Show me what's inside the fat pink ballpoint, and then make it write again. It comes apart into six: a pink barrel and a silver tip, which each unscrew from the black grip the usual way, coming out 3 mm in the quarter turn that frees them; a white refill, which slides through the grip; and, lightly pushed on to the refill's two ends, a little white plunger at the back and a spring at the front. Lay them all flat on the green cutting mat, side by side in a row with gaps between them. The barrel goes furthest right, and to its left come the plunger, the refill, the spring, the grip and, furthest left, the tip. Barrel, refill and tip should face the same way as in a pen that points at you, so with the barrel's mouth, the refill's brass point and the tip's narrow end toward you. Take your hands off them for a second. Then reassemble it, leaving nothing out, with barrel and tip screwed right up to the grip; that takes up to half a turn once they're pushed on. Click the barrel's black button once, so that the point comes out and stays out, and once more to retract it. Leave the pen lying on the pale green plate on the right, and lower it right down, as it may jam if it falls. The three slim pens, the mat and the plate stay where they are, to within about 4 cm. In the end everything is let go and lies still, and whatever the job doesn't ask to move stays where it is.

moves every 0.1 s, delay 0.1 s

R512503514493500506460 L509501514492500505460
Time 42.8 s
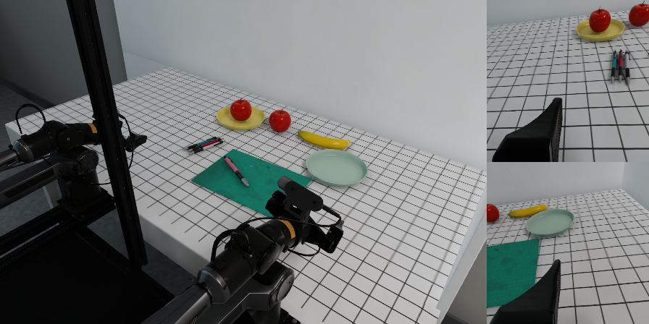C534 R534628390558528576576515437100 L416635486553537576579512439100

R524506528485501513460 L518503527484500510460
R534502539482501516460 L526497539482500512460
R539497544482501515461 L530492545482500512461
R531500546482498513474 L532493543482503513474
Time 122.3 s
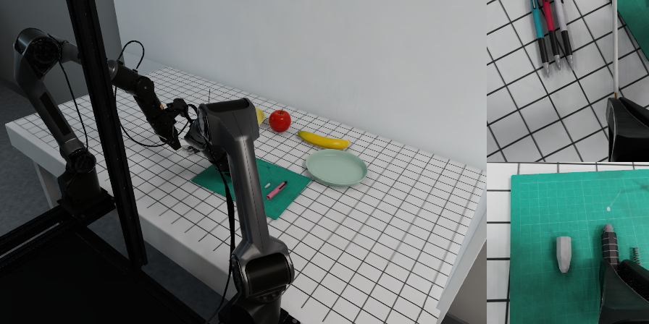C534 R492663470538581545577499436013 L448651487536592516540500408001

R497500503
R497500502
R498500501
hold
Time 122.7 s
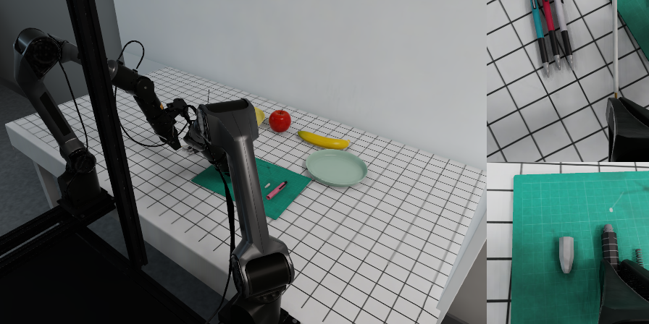C534 R492664471538580545577499437013 L448651487536592516540500408001

hold
R500500500500500500514
R500500500500500500514
R500500500500500500511
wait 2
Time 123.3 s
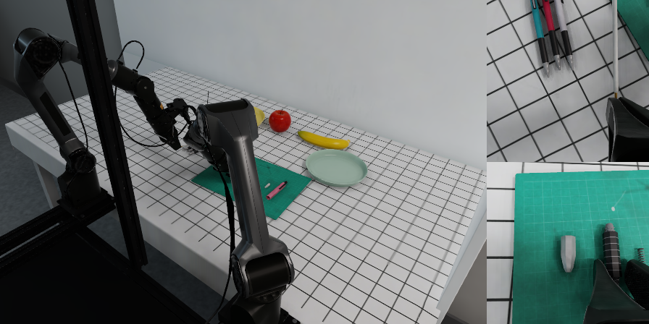C534 R491664471538581545578499437026 L448651487536592516540500408001

hold
R503488500
R505476499500501500500
R518470496500505500500 L501500499
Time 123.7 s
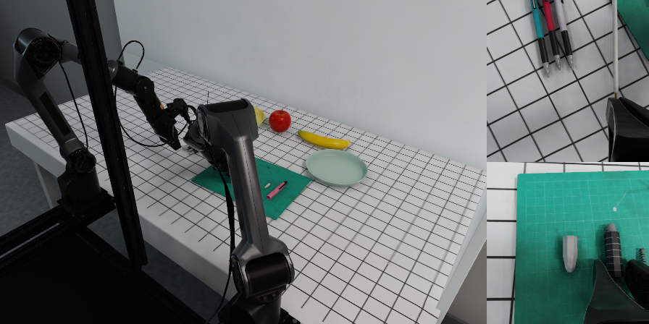C534 R491663471537581546578499437026 L448651487536592516540500408001

R530468493500508500500
R552476488499513500500 L509500494500498500499
R567483484498517500500 L517501489500496500499
R579490479497519499500 L532502481500492500499
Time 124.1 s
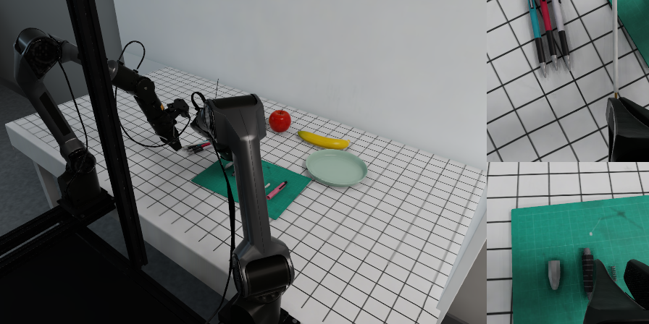C534 R500654471540580545573502432026 L449651486536592516541499409001

R584493477497521499500 L543503476500489500499
R585494476497521499500 L555504469500485499499
R584494476498521500500 L562505465500483499499
R583494475498521500500 L565505461500481500499
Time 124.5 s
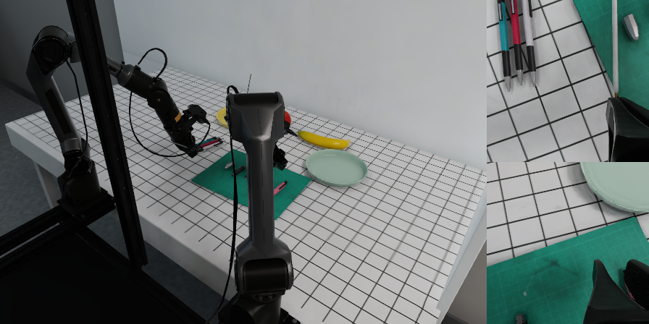C534 R526651466549580534556501417026 L464652477534592520551500414001

R582494475498521500500 L564506460500481501499
R582493477498520500500 L560508461500481502499
R582493479498520500500 L557509463501482502499
R554498483497514501500 L546513470501484502499
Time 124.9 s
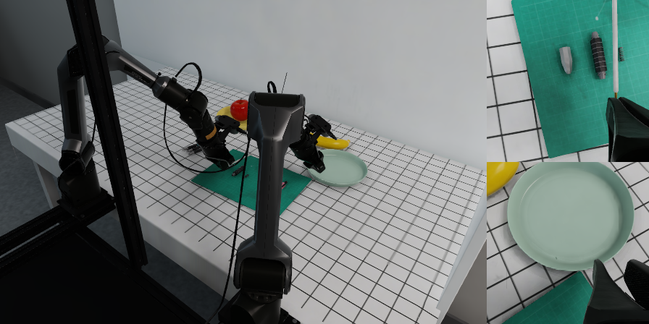C534 R550649461555580524538502407026 L484653464531592525565498424001

R526501488497507501500 L536517476501487502499
R506502492497503501500 L522520486501491502499
R499502496 L512522493502495502499
R499502496 L504519498502497502499
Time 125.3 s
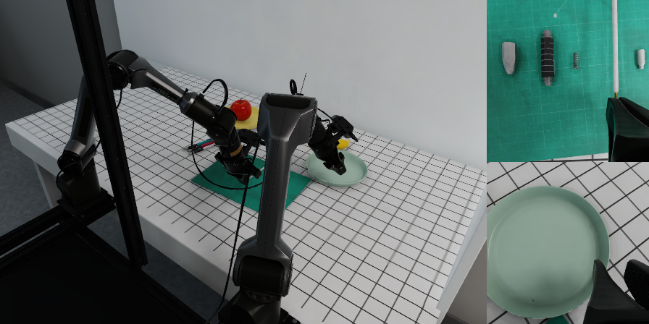C534 R564648457558580517526501404026 L499659454527592529576498435001

R499502496 L501517500502499502499
R499502496 L500510501
R499501498 L501505500
L501502500
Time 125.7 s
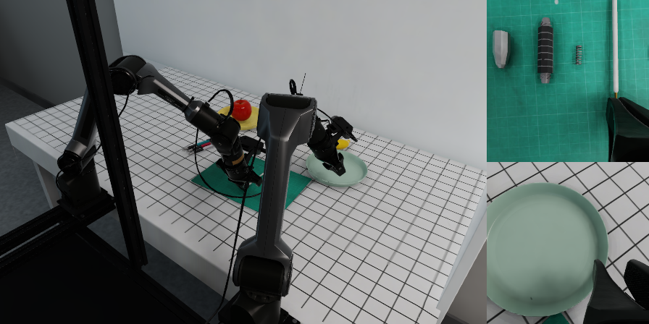C534 R563649457557580515526500403026 L499664454524592530578500437001

hold
L501502500
L501502500
hold
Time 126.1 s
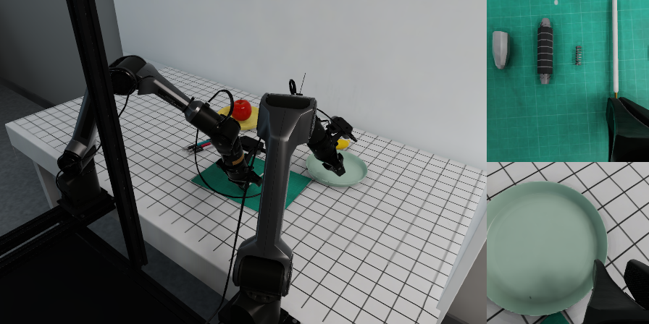C534 R563649457557581515526499403026 L499664455524592530578500437002

hold
L501500500500500500517
L501500500500500500517
L500500500500500500511
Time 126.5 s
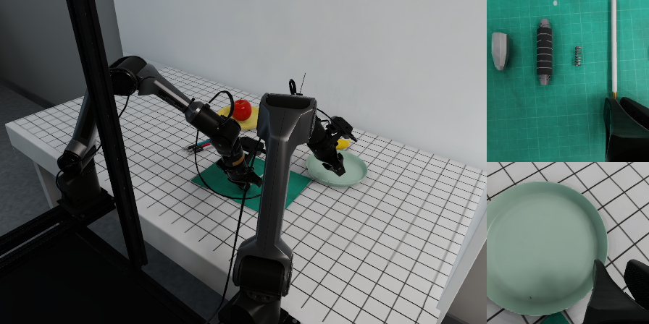C534 R563649457557581515526499403026 L499664455524592531577501437011

hold
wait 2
L500486500
L499472500
L498455500
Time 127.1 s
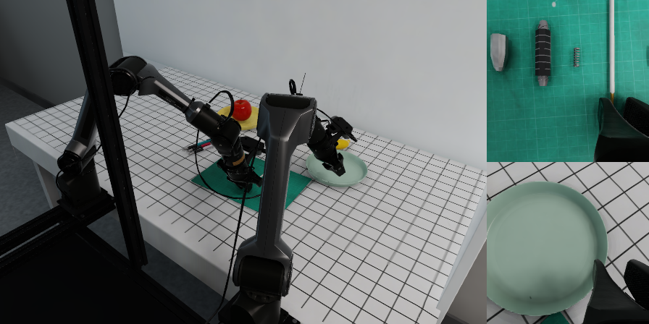C534 R563649457557581515526499403026 L500663455525592531577500436017

L496444500
L495459500
L494478499
L494493499
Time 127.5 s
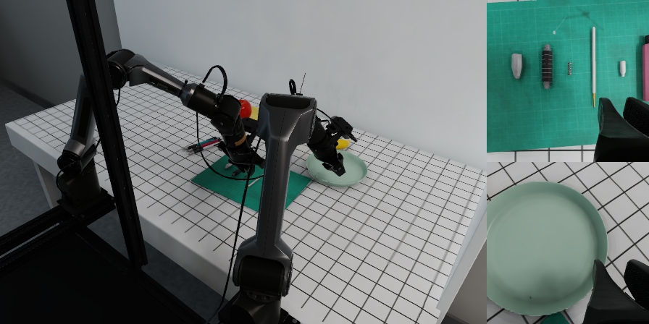C534 R563649457557581515526499403026 L501649455527591531577499436017

L494497499
L495497500
L496497500
L496497500
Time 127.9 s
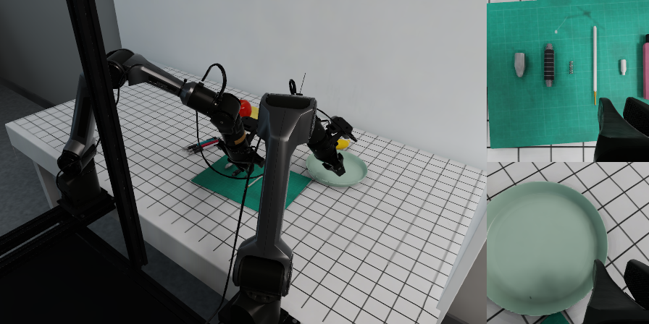C534 R563649457557581515526499403026 L500648454526592531577500436017

L498498500
hold
hold
hold
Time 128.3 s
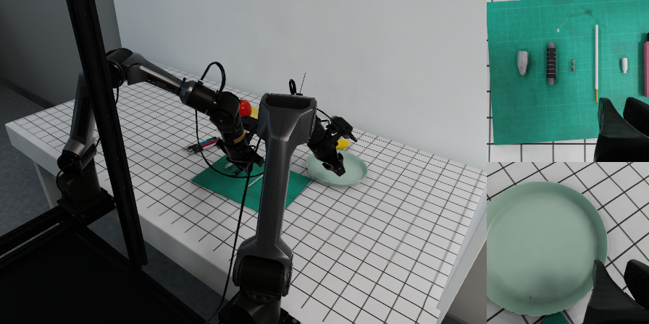C534 R563649457557581515526499403026 L499648454525592531577501437017

hold
hold
hold
hold
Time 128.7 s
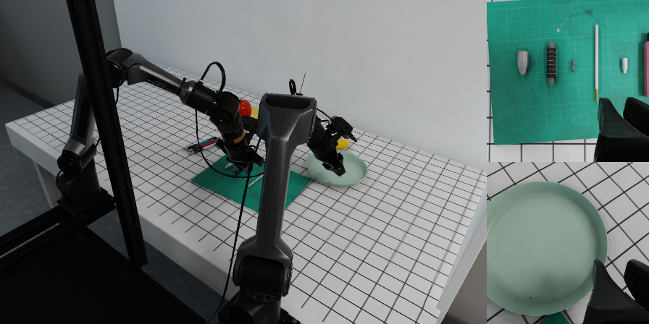C534 R563649457557581515526499403026 L499648454525592531577501437017

hold
hold
hold
hold
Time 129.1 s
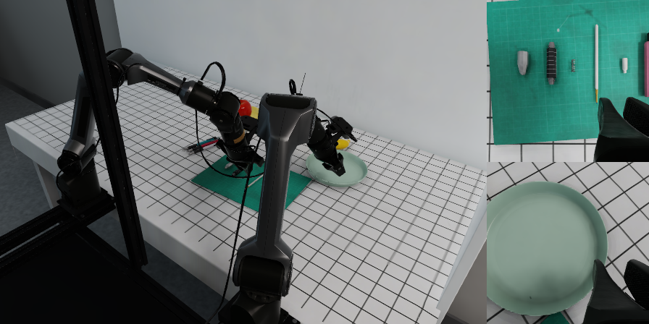C534 R563649457557581515526499403026 L499648454525592531577501437017

hold
L503510504
L506520508
L508529511
L509535514
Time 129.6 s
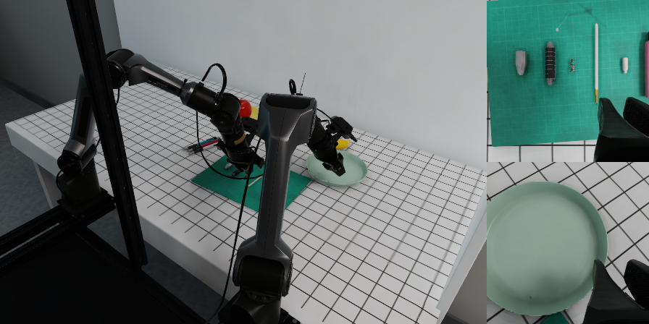C534 R563649457557581515526499403026 L500650454525592530577500436017

L508535514
L507533514
L504526510
L502521507
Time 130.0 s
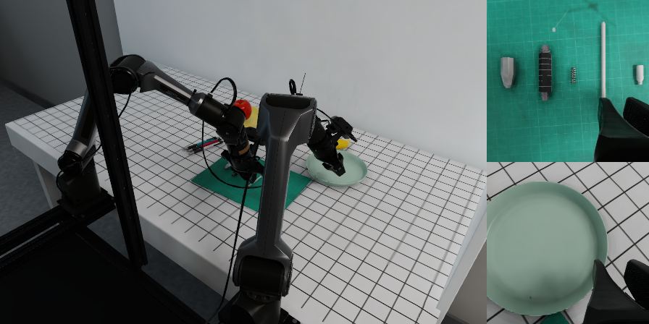C534 R563649457557581515526499403026 L502658457524592530577501436017

L501516505
L500514504
L500512504
L499510504
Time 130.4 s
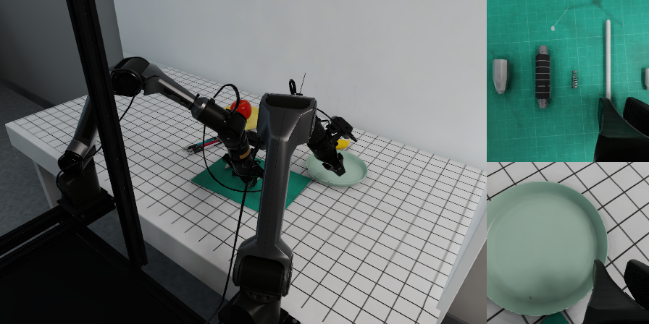C534 R563649457557581515526499403026 L503662458524592530577500436017

L499508504
L499507504
L499507504
L499507504
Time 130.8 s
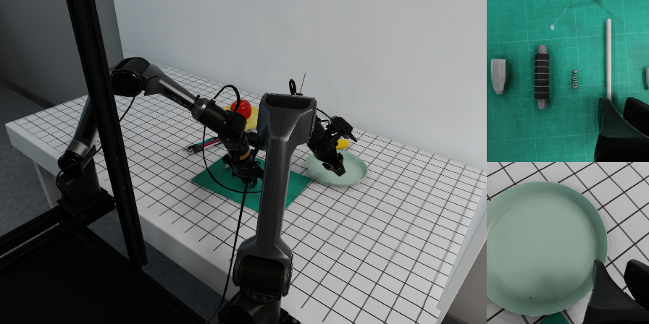C534 R563649457557581515526499403026 L503663458525592530577500436017

L499506503
L499504502
hold
hold
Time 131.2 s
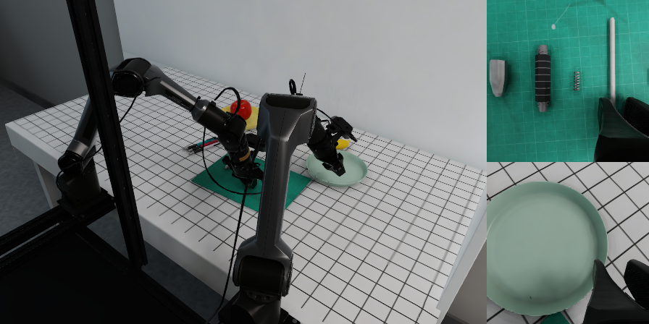C534 R563649457557581515526499403026 L503664459525592531577501436017

hold
L499501500501500500483
L499501500501500500483
L499501500500500500495
